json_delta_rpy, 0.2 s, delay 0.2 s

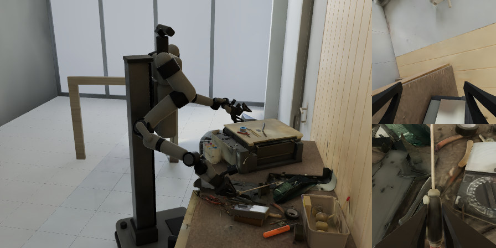R 207 -470 62, 75 -20 -63, -35 -93 -11, 20. L 674 266 138, 91 -5 -42, 35 -45 82, 88. Base. Camera -485 -1721 906, 33 88 -34, 94 -35 0

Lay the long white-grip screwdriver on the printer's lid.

{"right": {"position": {"x": 45.3, "y": -2.8, "z": 35.0}, "rotation": {"roll": 0.3, "pitch": 1.2, "yaw": 7.7}, "grip": 0.00}}
